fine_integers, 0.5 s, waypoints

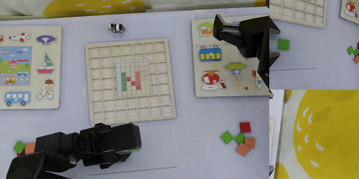R 460 -228 216, 80 10 -59, 14 -99 1, 107. L 210 32 50, 6 -50 -86, -99 -12 0, 35. Camera 158 5 837, 23 -1 -97, -4 -100 0
45992,-22809,21590,-27469,-2001,-14056,10660,21043,3196,4952,20456,-18199,5607,3532

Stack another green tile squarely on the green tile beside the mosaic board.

45992,-22809,21590,-27469,-2001,-14056,10660,20051,20176,5149,25671,-12034,6887,3530
